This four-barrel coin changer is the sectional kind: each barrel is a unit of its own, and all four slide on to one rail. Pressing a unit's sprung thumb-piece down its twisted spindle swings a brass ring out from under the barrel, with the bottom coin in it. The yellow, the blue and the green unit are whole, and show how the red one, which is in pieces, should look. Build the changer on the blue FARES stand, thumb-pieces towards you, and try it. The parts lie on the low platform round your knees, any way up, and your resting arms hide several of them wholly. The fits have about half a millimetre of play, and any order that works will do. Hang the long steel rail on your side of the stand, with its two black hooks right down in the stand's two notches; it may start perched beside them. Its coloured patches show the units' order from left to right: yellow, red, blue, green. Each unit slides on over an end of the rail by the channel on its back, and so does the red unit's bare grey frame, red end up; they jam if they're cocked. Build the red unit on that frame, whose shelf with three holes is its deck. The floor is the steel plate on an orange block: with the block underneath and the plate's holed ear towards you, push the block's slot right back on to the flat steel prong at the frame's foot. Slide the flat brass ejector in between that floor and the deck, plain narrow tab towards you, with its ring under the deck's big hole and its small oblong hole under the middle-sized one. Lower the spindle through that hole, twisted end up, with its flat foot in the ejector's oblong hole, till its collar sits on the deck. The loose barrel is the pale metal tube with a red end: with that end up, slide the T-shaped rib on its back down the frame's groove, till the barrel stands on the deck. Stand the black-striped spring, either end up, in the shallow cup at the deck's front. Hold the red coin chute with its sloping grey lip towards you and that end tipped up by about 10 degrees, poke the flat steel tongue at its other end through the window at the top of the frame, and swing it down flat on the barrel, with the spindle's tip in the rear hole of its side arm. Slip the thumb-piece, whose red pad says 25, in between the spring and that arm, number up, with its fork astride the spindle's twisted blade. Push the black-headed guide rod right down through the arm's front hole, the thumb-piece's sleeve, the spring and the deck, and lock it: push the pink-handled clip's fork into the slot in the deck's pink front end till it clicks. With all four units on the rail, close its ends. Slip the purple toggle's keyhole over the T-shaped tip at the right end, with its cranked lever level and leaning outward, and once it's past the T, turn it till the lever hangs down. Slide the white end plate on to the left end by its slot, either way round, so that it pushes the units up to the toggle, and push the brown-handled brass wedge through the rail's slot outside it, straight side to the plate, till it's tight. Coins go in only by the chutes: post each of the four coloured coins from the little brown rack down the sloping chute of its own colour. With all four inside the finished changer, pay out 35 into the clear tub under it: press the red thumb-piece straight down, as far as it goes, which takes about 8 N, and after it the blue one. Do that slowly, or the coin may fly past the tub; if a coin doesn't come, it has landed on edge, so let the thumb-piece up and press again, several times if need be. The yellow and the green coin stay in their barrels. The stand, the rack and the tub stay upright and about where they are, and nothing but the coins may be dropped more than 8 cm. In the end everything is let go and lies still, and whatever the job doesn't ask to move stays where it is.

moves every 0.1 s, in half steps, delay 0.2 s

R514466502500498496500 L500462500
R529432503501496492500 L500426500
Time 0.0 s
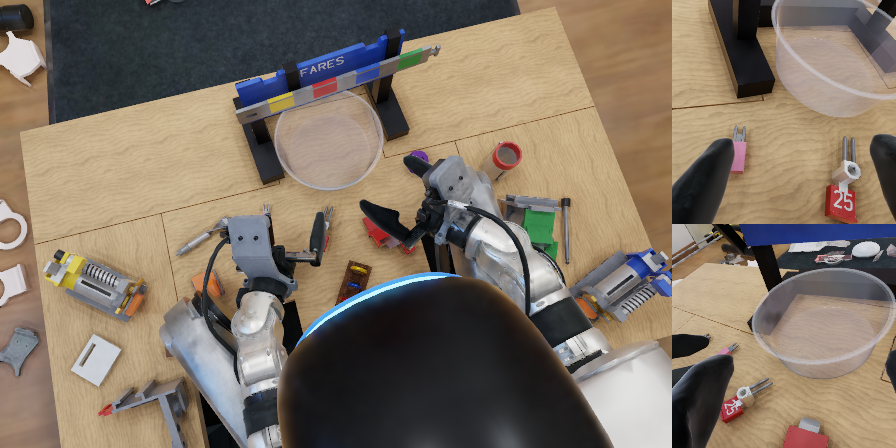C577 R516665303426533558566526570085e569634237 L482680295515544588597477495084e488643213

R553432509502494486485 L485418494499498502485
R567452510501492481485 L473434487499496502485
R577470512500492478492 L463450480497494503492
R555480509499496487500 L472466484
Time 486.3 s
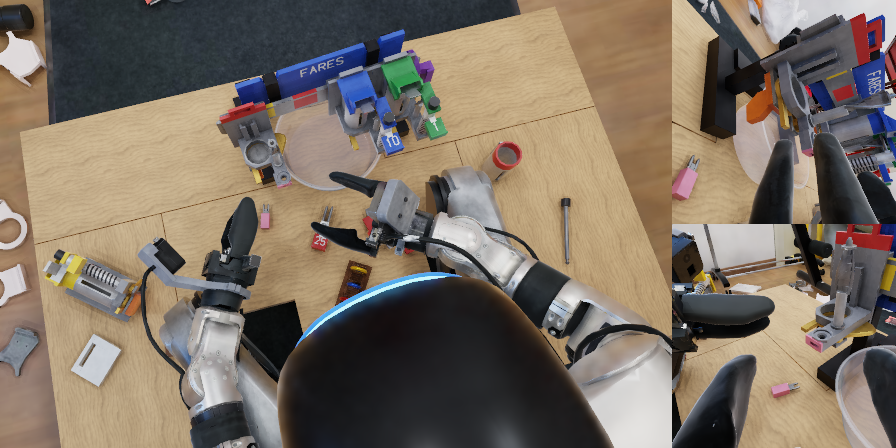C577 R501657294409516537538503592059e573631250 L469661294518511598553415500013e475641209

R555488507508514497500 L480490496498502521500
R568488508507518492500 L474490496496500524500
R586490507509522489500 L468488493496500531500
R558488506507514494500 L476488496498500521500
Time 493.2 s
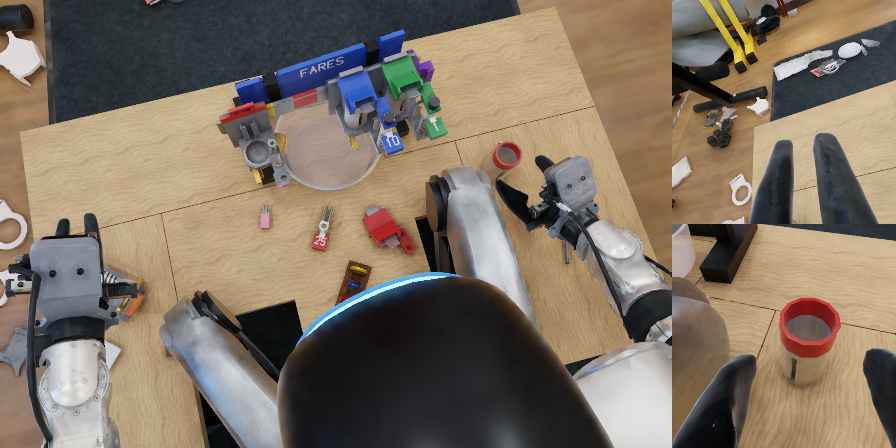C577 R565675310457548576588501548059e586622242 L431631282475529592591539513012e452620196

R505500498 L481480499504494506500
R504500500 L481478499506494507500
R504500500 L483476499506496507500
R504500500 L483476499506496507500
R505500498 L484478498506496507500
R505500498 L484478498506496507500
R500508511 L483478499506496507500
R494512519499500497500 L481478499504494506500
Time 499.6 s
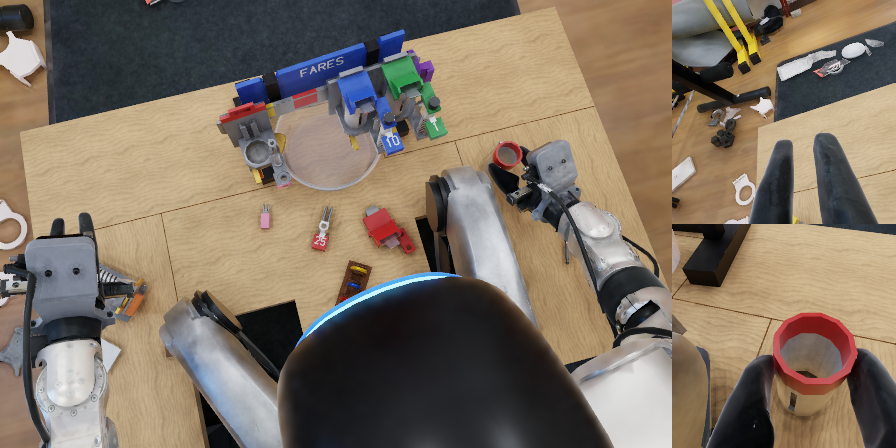C577 R562680317458550576588501548038e581626249 L431629282474528592591540514012e452621196

L487488499502496505500
L488488497500496504500
L488486497502496505500
L488488497502496505500
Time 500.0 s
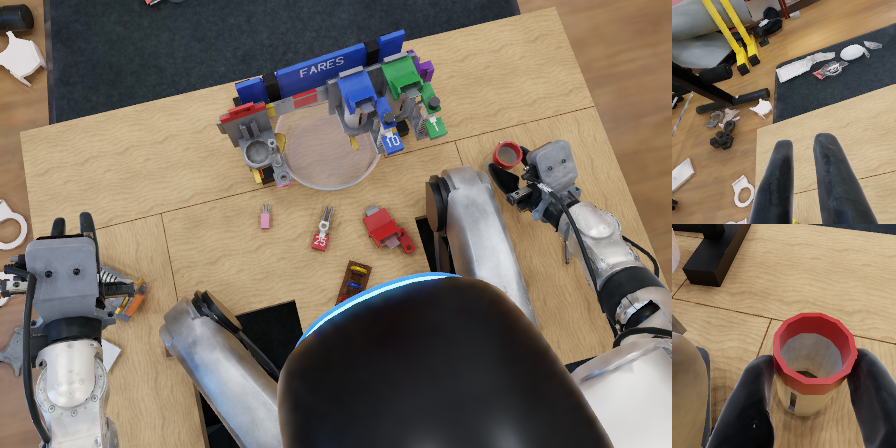C577 R562680317458550576588501548038e581626249 L431629282474528592591539514012e453621196

L489486500503498503500
L489486500
L490486498
L487486499505496504500
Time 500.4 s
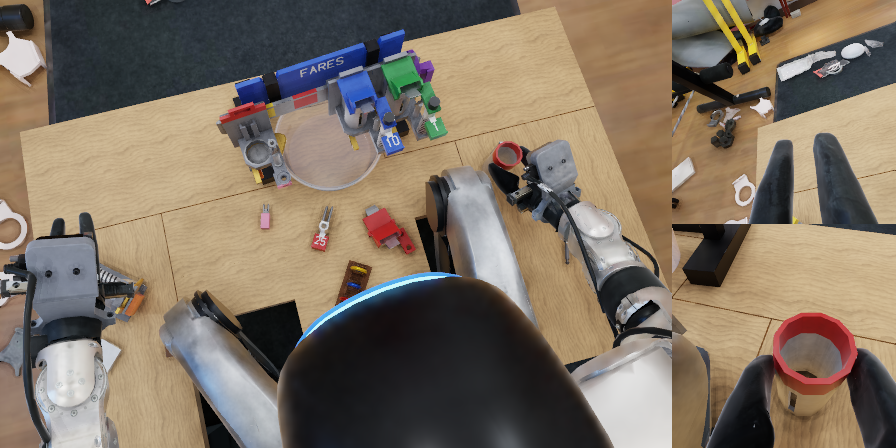C577 R562680317458550576588501548038e581626249 L430630282474528592591539513012e453621196

L487486499505496504500
L487486499502496505500
L488488497502496505500
L488488497502496505500
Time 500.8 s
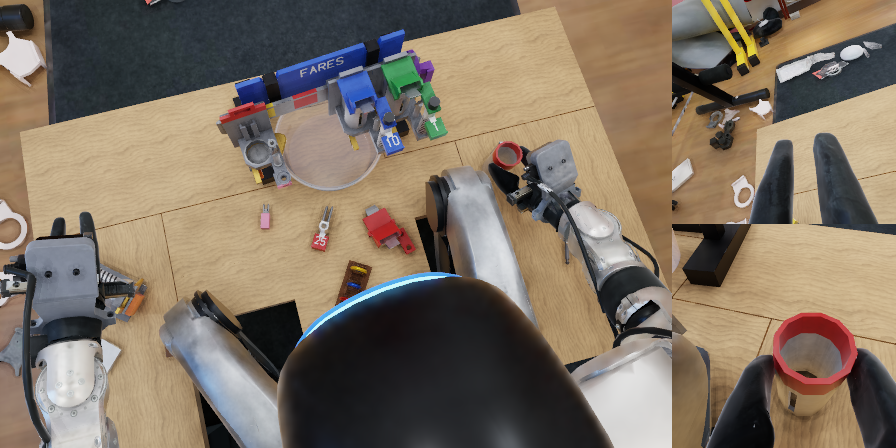C577 R562680317458550576588501548038e581626249 L430629282474528592591539514012e453621196

L490486498503496503500
L490486498
L492486499
L489486500
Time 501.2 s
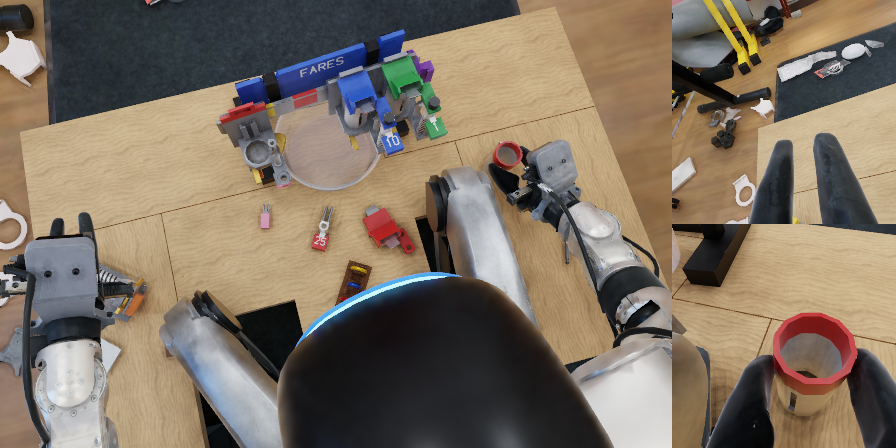C577 R562680317458550576588501548038e581626249 L430630282473528592591540514012e453621196

L489486500505498504500
R499470502 L485502500501496492540
R498440504 L480522501498496478540
R490436504 L481524499496496477540
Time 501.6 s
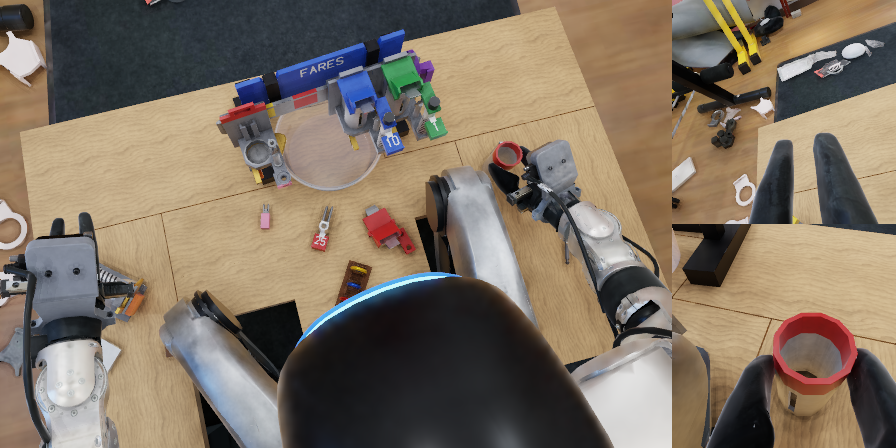C577 R563679317459551575588500548038e582624248 L430630282474528592591539514025e453621196

R468430521511498511490 L484524498496496477540
R466428531517498511490 L487524499499496476528
R468424537520498510490 L488524502500496474512
R466422536520498510490 L490524503500498474500
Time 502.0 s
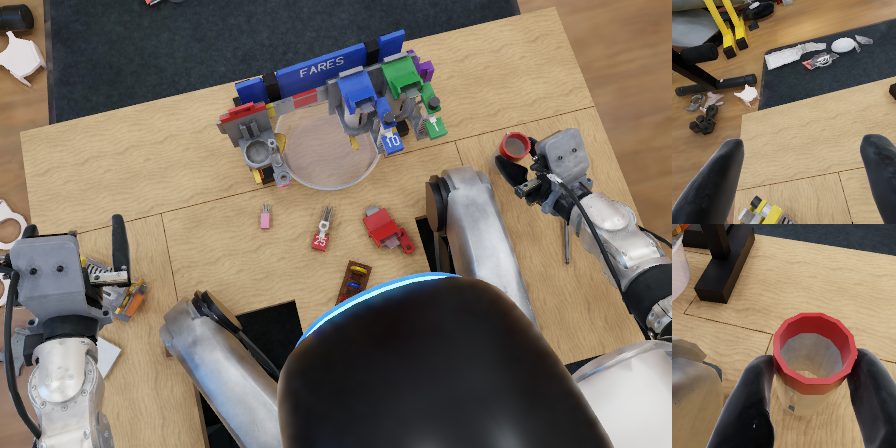C577 R561669319457548576587500549038e587620247 L429636282478535591596524514082e453623198

R461422536521498511490 L494522504498498473500
R459416537523496512490 L497522503499498471500
R458414535523496512490 L498520504501500472500
R459412531523496514490 L500520504502500473500
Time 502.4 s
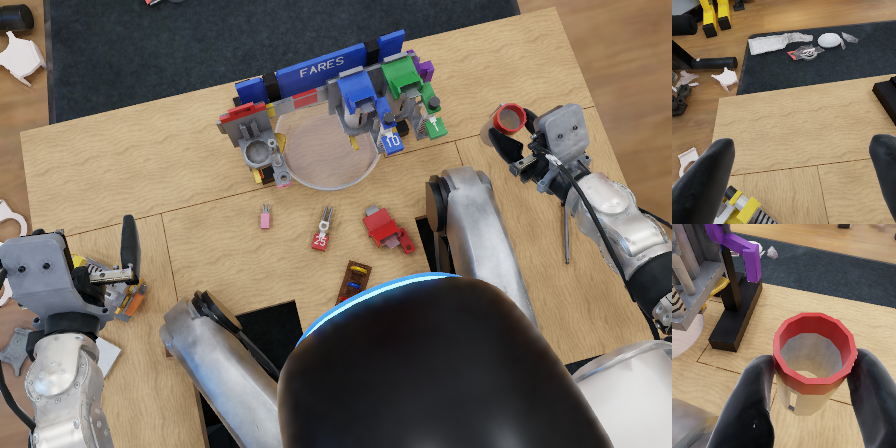C577 R555656325454537581586498551038e588618249 L429642283485540590599506514083e454625200

R458412528523496514490 L502518505502500473500
R458410524523494514490 L504514506502500473500
R456410519521494513490 L506512507502500473500
R455410516521494513490 L508512507502502473500
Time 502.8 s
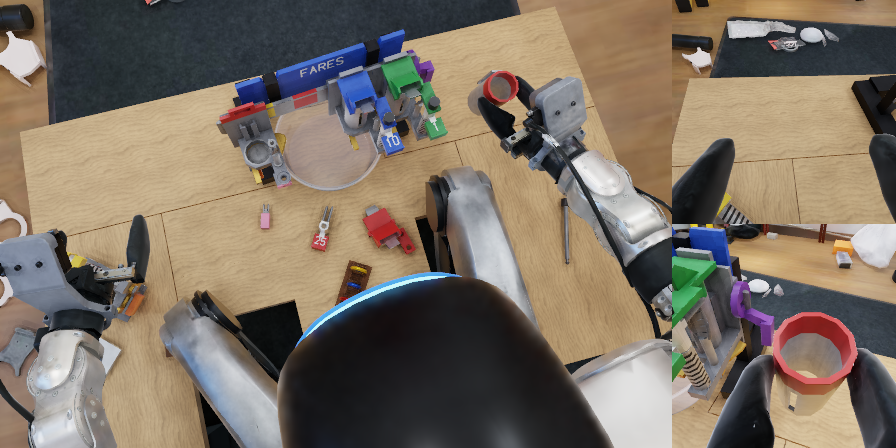C577 R548643329450525583585497553038e588617251 L432647284493542591598488513083e454626202

R448412511519492516490 L510510508505502472500
R442416504518492520490 L510508508505502472500
R441420502516490519490 L511506509505502472500
R435428495511488522490 L511504509505502472500
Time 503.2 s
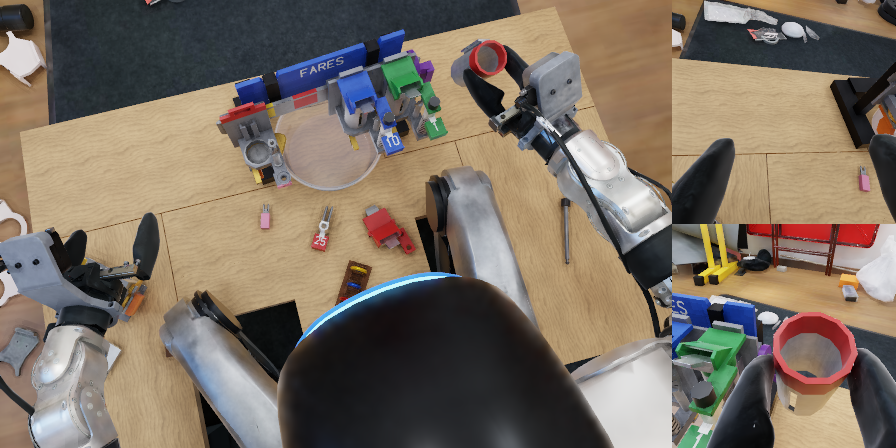C577 R540632331445515582583498556038e587617254 L434650285501541591596473511083e455628204

R429436488505486524490 L515502511507502473500
R425442482503486525490 L514500512507502473500
R421452476498484525490 L514498512507504473500
R421458472494482526490 L514498512507504473500
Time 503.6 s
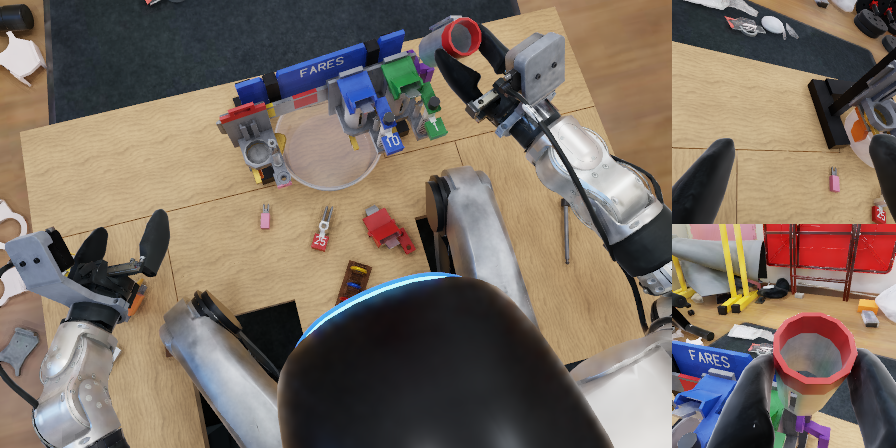C577 R527622329437505578578507562038e584618258 L439652287511537592589455507083e456629207

R421464470492480525490 L517498511507504473500
R421466466491478522490 L517494511510504471500
R420468463492478520490 L516492513510504471500
R422468459490478520490 L516490513509504473500
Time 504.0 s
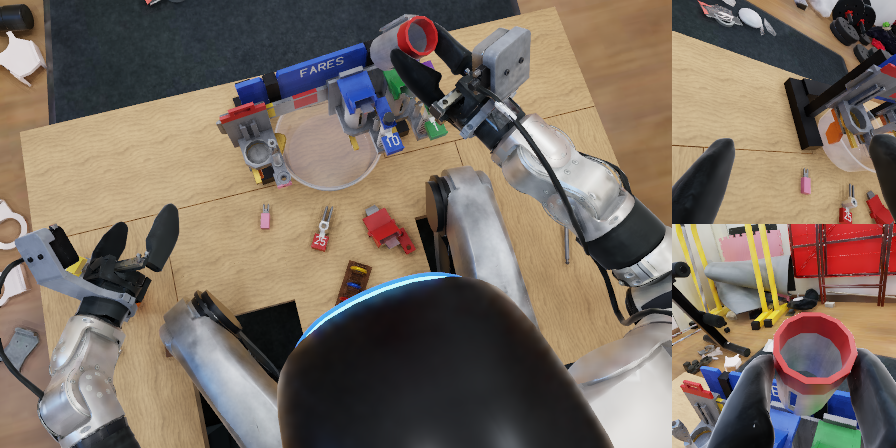C577 R514617325429501570569520569038e579621261 L443653289520532593580441503083e457631209

R423470456491476518490 L518488514509504473500
R425470450489476515490 L518486514511504472500
R426470448489474515490 L518486514511504472500
R425474446489474511490 L518484514511504472500
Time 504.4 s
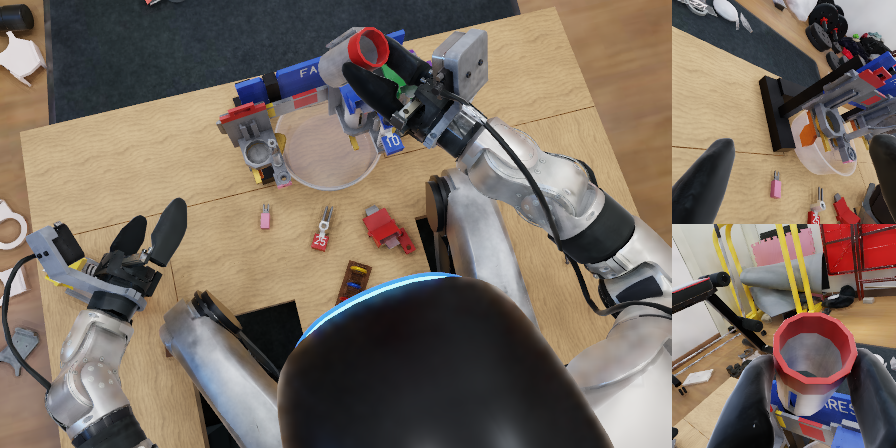C577 R503614319422500562559529575038e575622265 L446653291527525593571430498083e458632212

R425480446491476507490 L518482514511504472500
R423484445490476504490 L518482514511504472500
R425502452490480494490 L518480514511504472500
R426518459491486485490 L518478514512504470500
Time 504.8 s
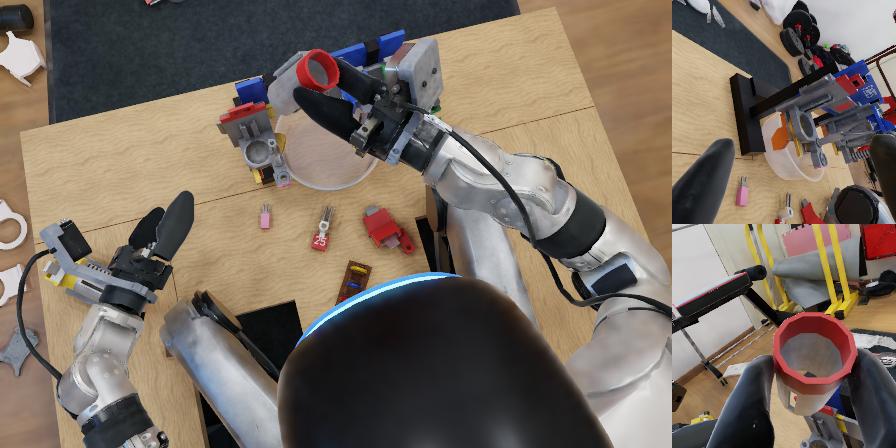C577 R490612311414502551548537580038e568623268 L451652293532515593558419493083e459633215

R433528468492490482490 L516478513513504473500
R445542482495496474490 L517474516515506469500
R454552496498502467490 L521470517516506466500
R471536501501504477490 L513476512511504474500
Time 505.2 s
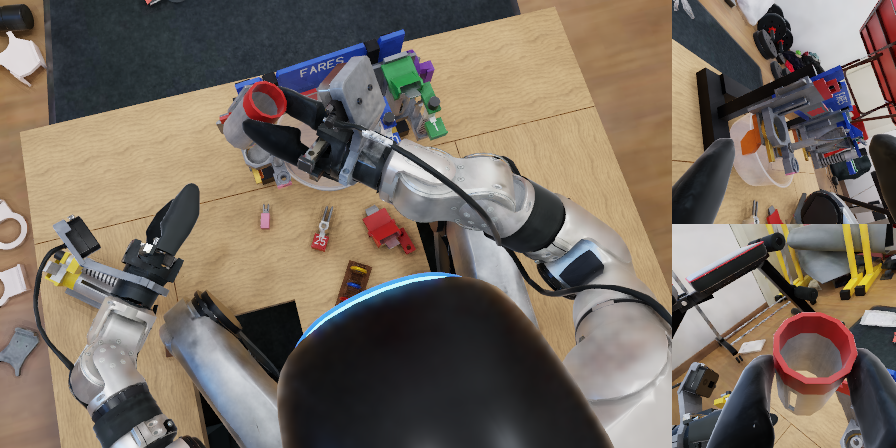C577 R478619305413518545548534580038e560623272 L455649296537501593541410485083e460634218

R475532503503504477490 L504486506505502487500
R478530506507506477490 L497488503
R477522504506504479490 L496488505
R481520503508504480490 L497488503
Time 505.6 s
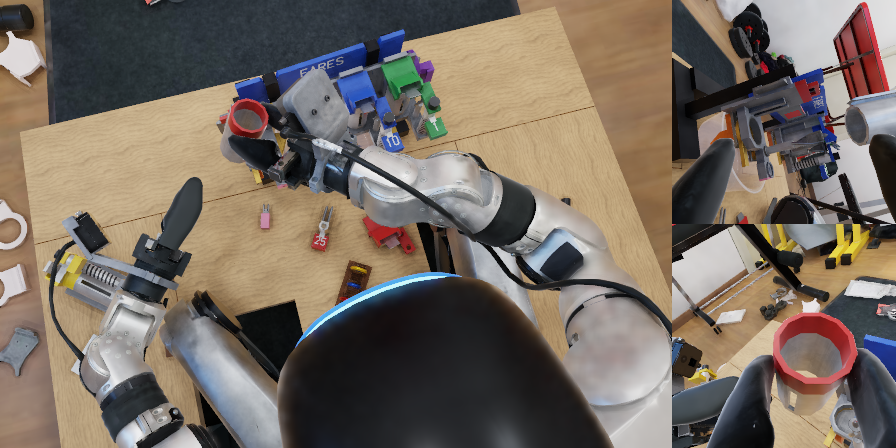C577 R475628306419533548556525579038e554622275 L457648296538496592533407482083e461634220

R483514504509502482490 L495488502
R481512503509502482490 L494486504
R484506502510502487490 L494486504
R485500500509502489490 L495488502
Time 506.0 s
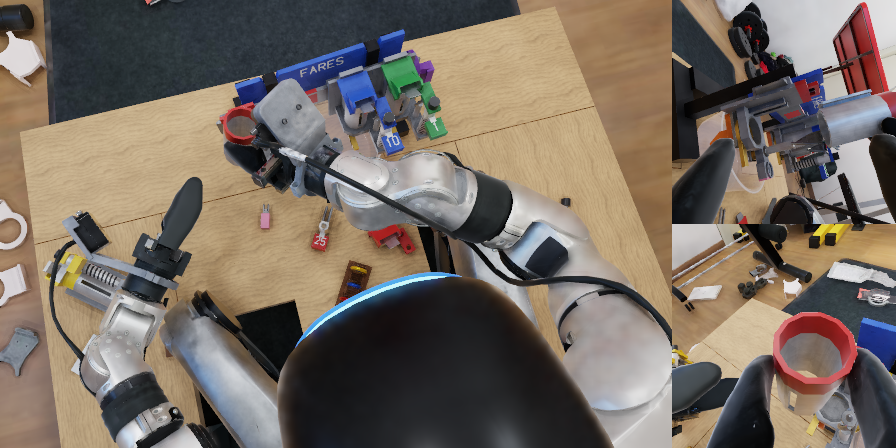C577 R474633307425541551561515578038e551622276 L457648296539496592533407482083e461634220

R487498501511502489490 L495488502
R484498502511500489490 L494488504
R484498502511500489490 L494488504
R484496502510500491490 L495488502
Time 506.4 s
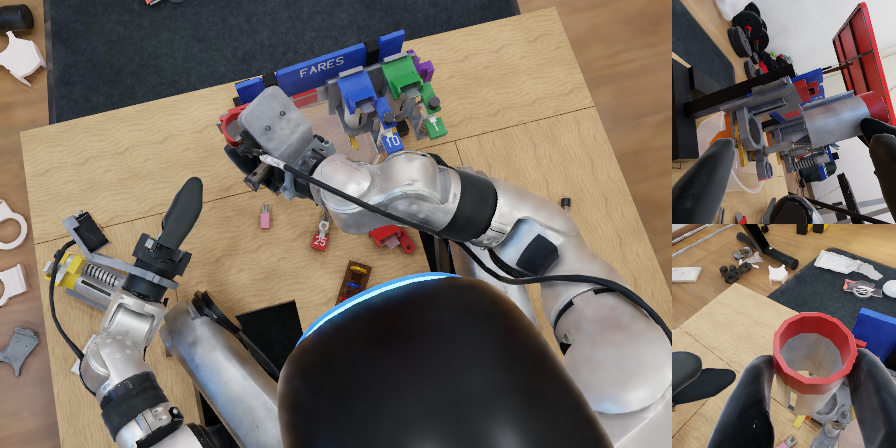C577 R473636308430546554563506577038e548621276 L457648296539496592533407482083e461634220

R486490498508500497490 L495488502
R486484497 L494486504
R486480497 L495486502
R484478496505498504490 L495488502
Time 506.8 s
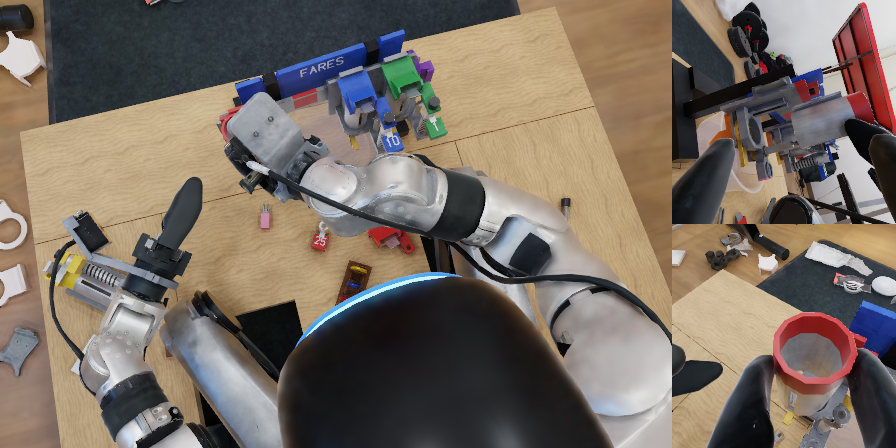C577 R473638309434549556565500576038e546620277 L457648296539496592533407482083e461634220

R484478496504498506490 L494486504
R484478496502496505490 L494488504
R486478497504496506490 L495488502
R486480497502496505490 L495488502
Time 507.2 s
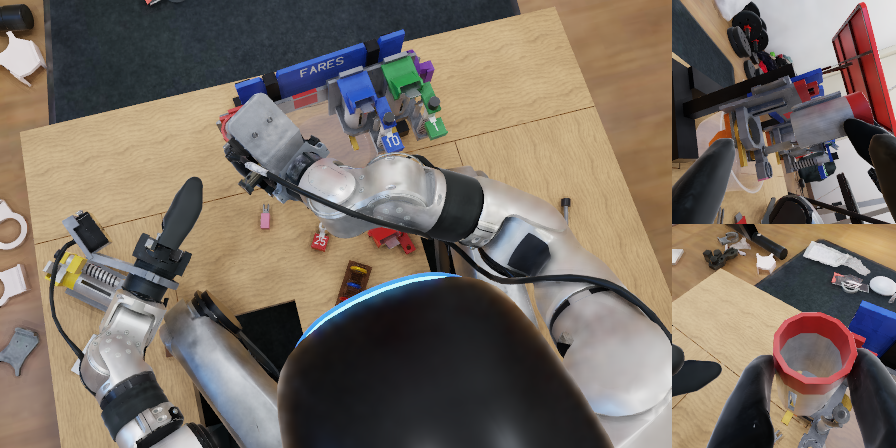C577 R473638309434550557565499576038e546620277 L457648296539496592532407482083e461634220

R486478497504498506490 L494488504
R486480497504498506490 L494488504
R486478497503498508490 L495488502
R484478496503498508490 L495488502
R484478496501498507490 L494488504
R484478496504498506490 L494488504
R486480497502498505490 L495488502
R486478497503496508490 L495488502
R484478496503496508490 L494488504
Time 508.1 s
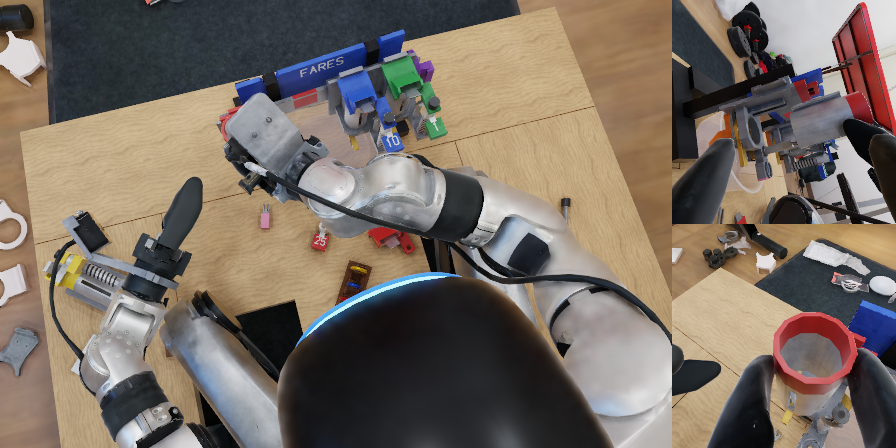C577 R473638309434550557565499576038e546620277 L457648296539496592532407482083e461634220

R484478496503498508490 L494488504
R486478497504498506490 L495488502
R486478497504498506490 L494488504
R486478497504498506490 L494488504
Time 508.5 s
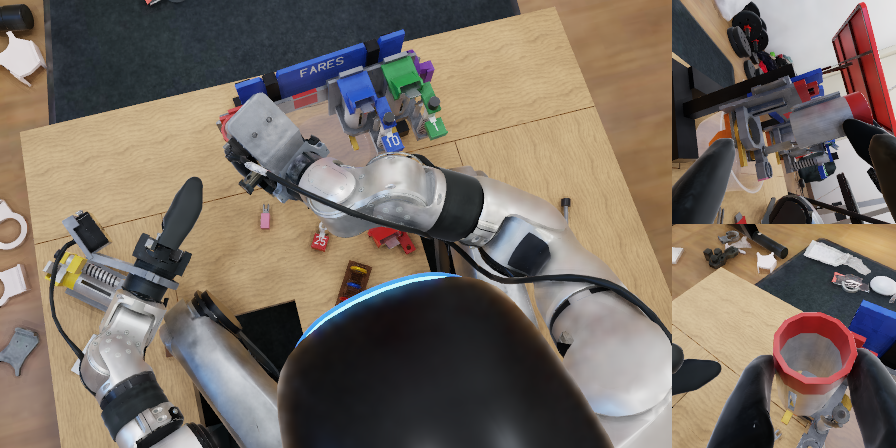C577 R473638309434550556565499576038e546620277 L457648296539496592532407482084e461634220

R486478497503498508490 L495488502
R486478497503496508490 L495488502
R484478496503496508490 L494488504
R486478497504498506490 L494488504
R486478497504498506490 L495488502
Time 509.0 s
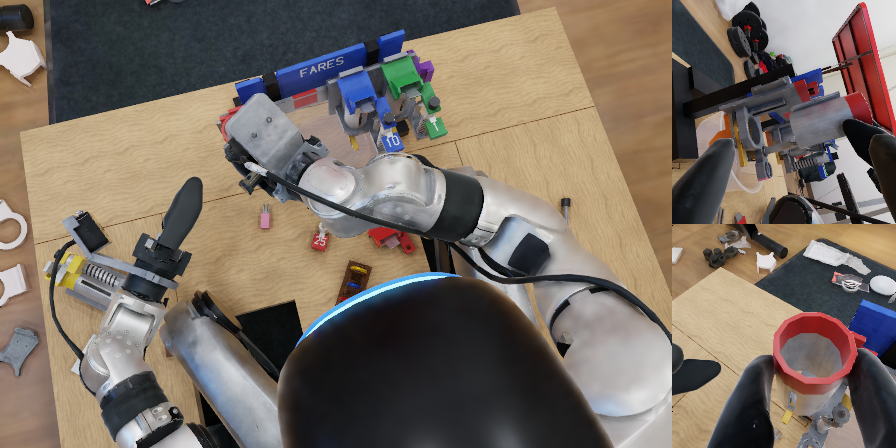C577 R473639309434550556564499577038e546620277 L457648296539496592532407482084e461634220

R486478497504498506490 L495488502
R484478496503496508490 L494488504
R484478496503498508490 L494488504
R484478496504498506490 L495488502
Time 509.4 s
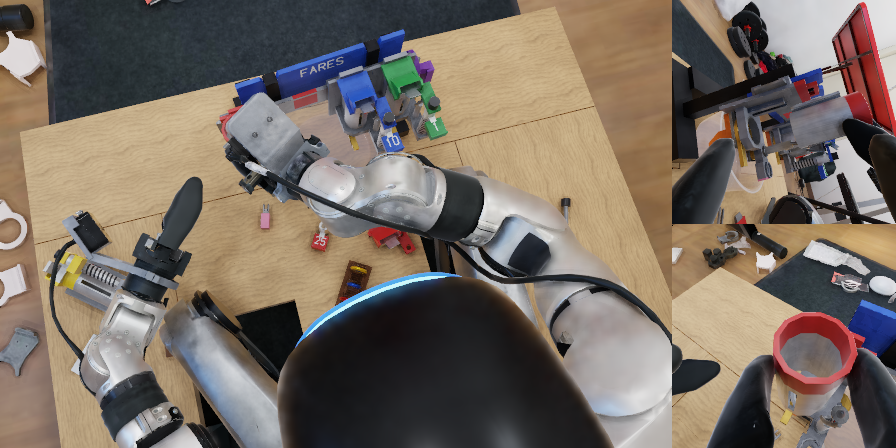C577 R473639309434550557565499576038e546620277 L457648296539496592532407482084e461634220

R486478497504498506490 L495488502
R486478497502498505490 L494488504
R484478496501498507490 L494488504
R484478496501496507490 L495488502
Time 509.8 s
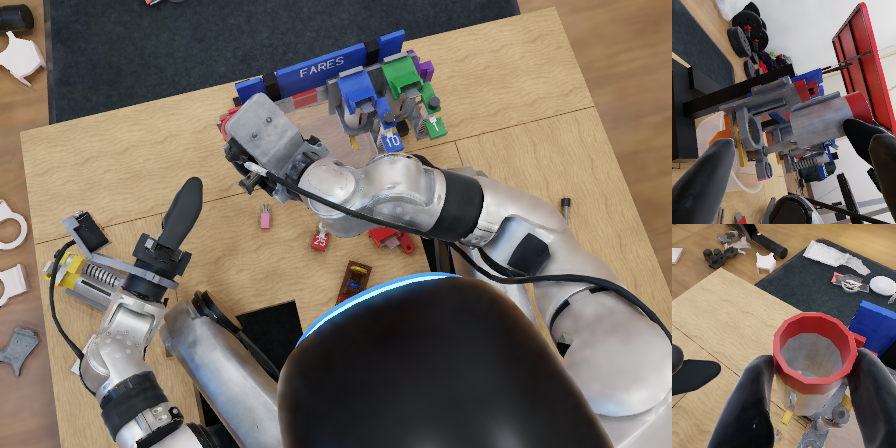C577 R473639309434550557565499576038e546620277 L457648296539496592532407482084e461634220

R484476496503498508490 L495488502
R486476497503498508490 L494488504
R486476497503498508490 L494488504
R484476496503496508490 L495488502
R484476496503496508490 L495488502
R486476497503498508490 L494488504
R486476497503498508490 L494488504
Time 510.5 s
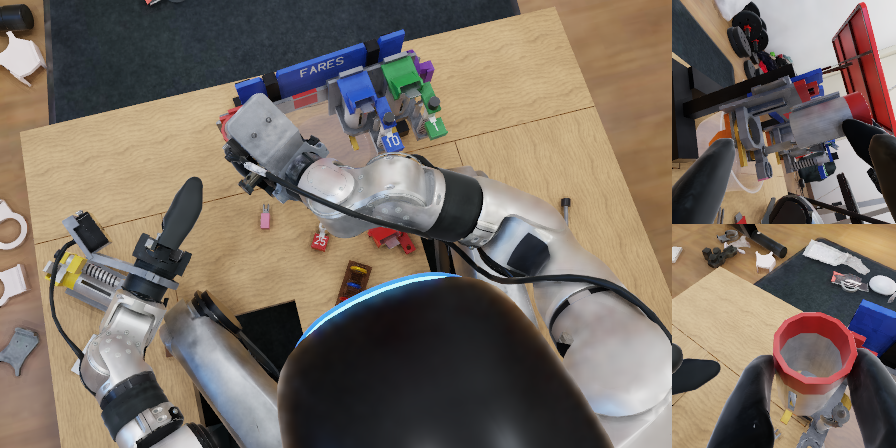C577 R473639308434550556564499576038e545620277 L457648296539496592532407482084e461634220

R486476497503498508490 L495488502
R486476497503498508490 L495488502
R486476497503498508490 L494488504
R486476497503498508490 L494488504
R486476497503498508490 L495488502
R488480497502498505490 L495488502
R492486499 L494488504
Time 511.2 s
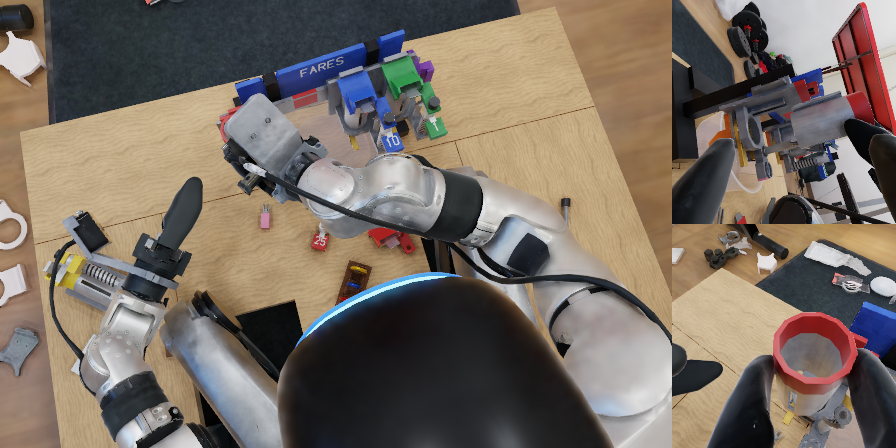C577 R472637308433549556564499577038e545620277 L457648296539496592532407482084e461634220

R494492498 L494488504
R497496497 L495488502
R496496498 L495488502
R496496498 L494488504
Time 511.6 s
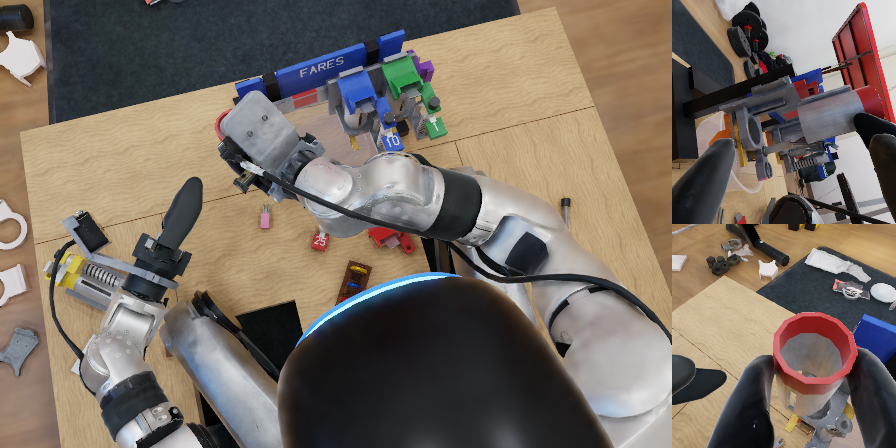C577 R472636308433547557564499577038e545620277 L457648296539496592532407482084e461634220

R496498498 L494488504
L495488502
L495488502
L494488504
L494488504
L495488502
L495488502
L494488504
R504504506502500501490 L494488504
R508508512504500502490 L495488502
R509506510 L495488502
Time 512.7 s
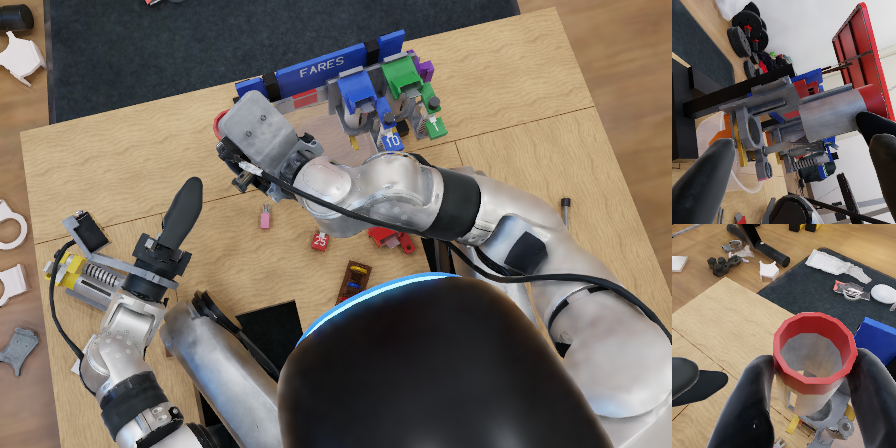C577 R471636308432547556564499577038e545620277 L457648296539496592532407482084e461634220

R511510511 L494488504
R509510510504500502490 L494488504
R510510513 L495488502
R508512512 L495488502
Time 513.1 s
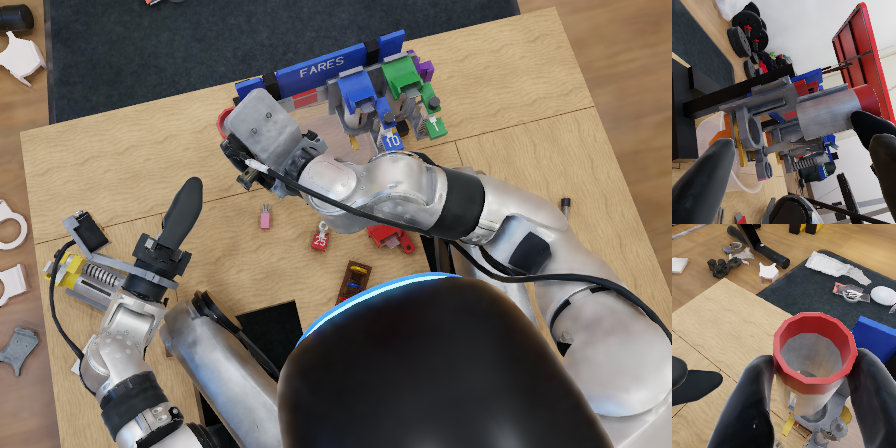C577 R472637310432546557564499577038e546620277 L457648296539496592532407482084e461634220

R508514512504502500490 L494488504
R509516510 L494488504
R506512507 L495488502
R505506504 L495488502
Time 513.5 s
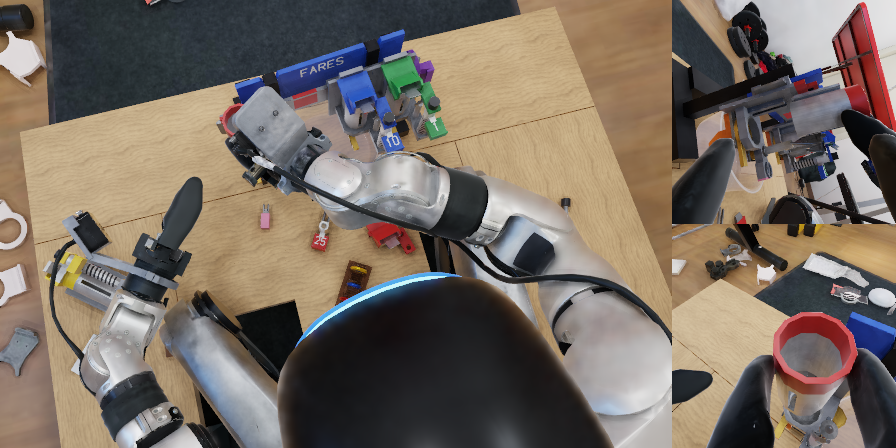C577 R473639312432544558564499577038e547620277 L457648296539496592532407482084e461634220

R503504503 L494488504
R504504502 L494488504
R504504502 L495488502
R502504501 L495488502
R504504502 L494488504
R504504502 L494488504
L495488502
L495488502
L494488504
L494488504
L495488502
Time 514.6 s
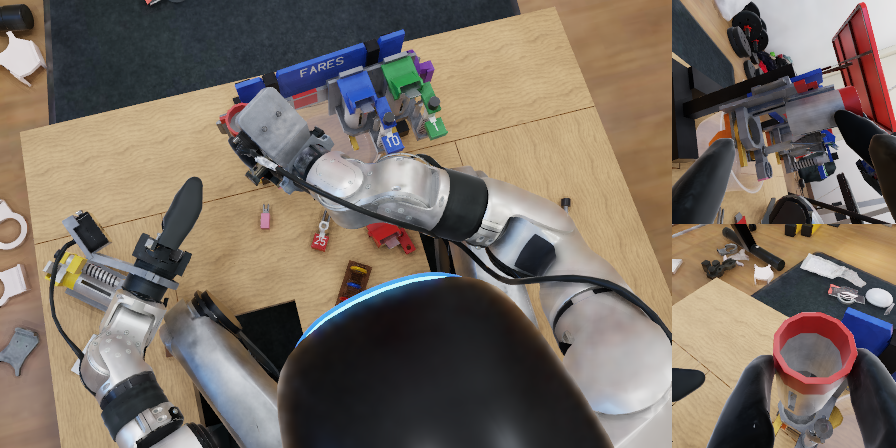C577 R474639312432544558564498577038e548621276 L457648296539496592532407482084e461634220

L495488502
L494488504
L494488504
L495488502
L495488502
L494488504
L494488504
L495488502
L495488502
L494488504
L495488502
L495488502
R500502500 L494488504
R500504500 L495488502
R499506502 L495488502
R499508502 L495488502
R499510502 L495488502
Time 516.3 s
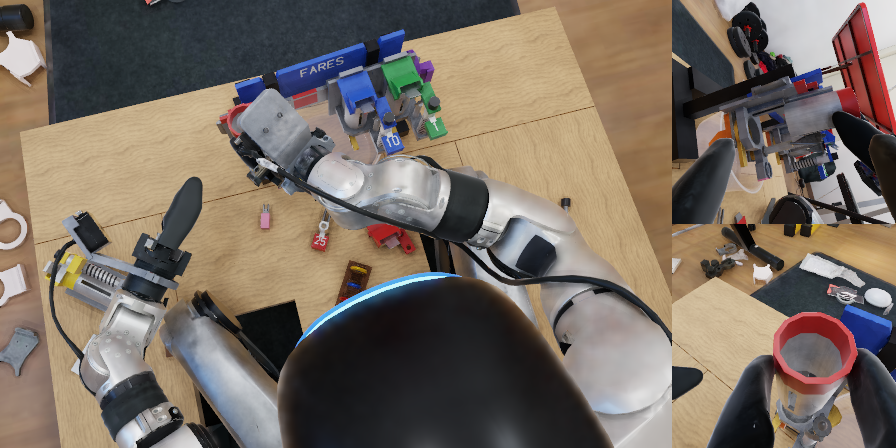C577 R474640312432544558564498577038e548621276 L457648296539496592532407482084e461634220

R499510502 L494488504
R499510502 L494488504
R499510502 L495488502
R499510502 L495488502
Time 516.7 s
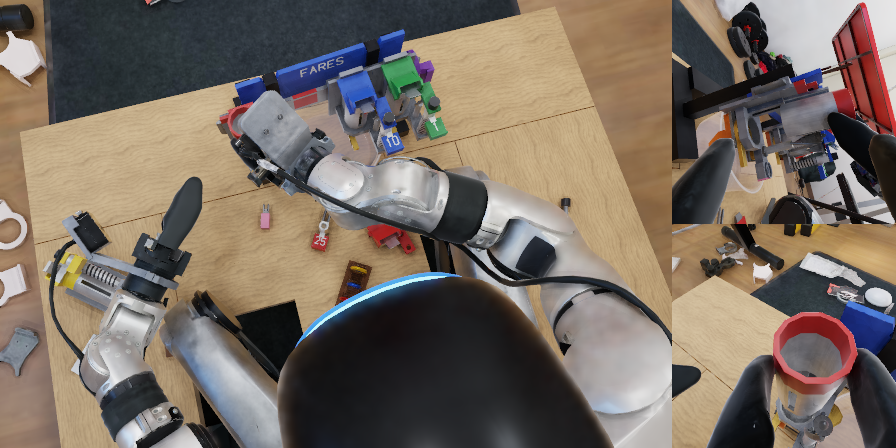C577 R474641312432544558564497577038e548621276 L457648296539496592532407482084e461634220

R500508500 L494488504
R500506500 L494488504
L495488502
L495488502
